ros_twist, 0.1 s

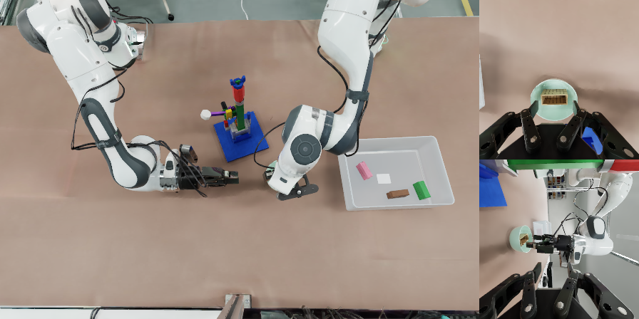R 619 6 179, 2 100 2, 0 -2 100, 58. L 577 161 69, -13 -5 -99, 26 -96 1, 76. Camera 871 50 1022, -35 -4 -94, 0 100 -4

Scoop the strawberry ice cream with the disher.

right_twist: {linear: {x: 0.000, y: 0.000, z: 0.000}, angular: {x: 0.00, y: 0.00, z: 0.00}}
right_gripper: {position: 0.058}
left_twist: {linear: {x: 0.000, y: -0.001, z: 0.016}, angular: {x: 0.00, y: 0.00, z: 0.00}}
left_gripper: {position: 0.076}
